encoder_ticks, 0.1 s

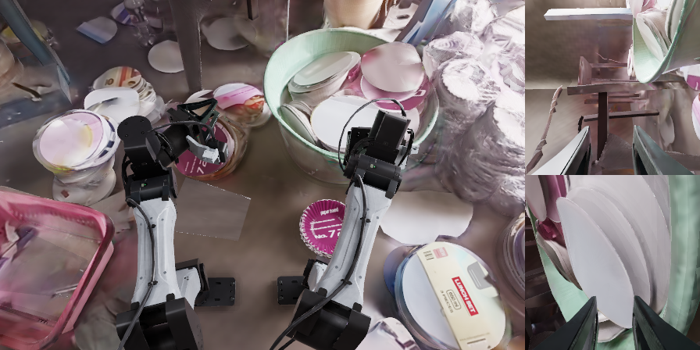R joints -25 56 61 -45 -14 78, 284 -240 272, 77 -9 -63, -63 6 -78, 30. L joints 13 54 45 9 54 90, 312 86 360, 76 -66 0, 0 0 -100, 34. Camera -157 -16 884, 50 -1 -86, -2 -100 0
1769,2690,2739,1538,1890,2934,30,2195,2661,2557,2146,2657,3075,34

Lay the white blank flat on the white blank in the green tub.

1742,2690,2891,1415,1864,2914,30,2195,2661,2557,2146,2657,3075,35
